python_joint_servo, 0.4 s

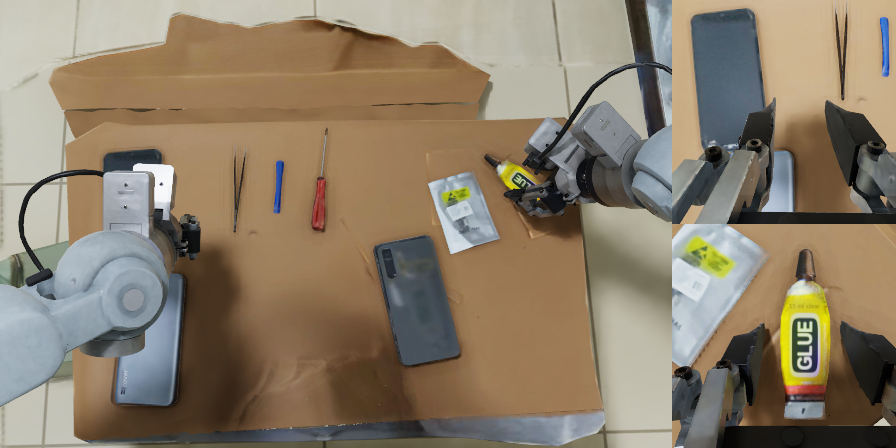R joints 17 30 -78 83 67 -25 -17, 546 -283 13, 36 34 -87, 69 -72 0, 49. L joints -25 -39 77 -111 -124 19 -53, 519 150 112, 49 -9 -87, -19 -98 0, 31. Camera 118 16 1211, 32 -4 -95, -14 -99 0
right.servo_j([0.288, 0.522, -1.368, 1.443, 1.173, -0.437, -0.305])
right.gripper.move(0.049)
left.servo_j([-0.442, -0.676, 1.340, -1.940, -2.158, 0.333, -0.917])
left.gripper.move(0.031)

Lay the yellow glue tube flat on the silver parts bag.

right.servo_j([0.281, 0.530, -1.371, 1.432, 1.174, -0.429, -0.303])
right.gripper.move(0.048)
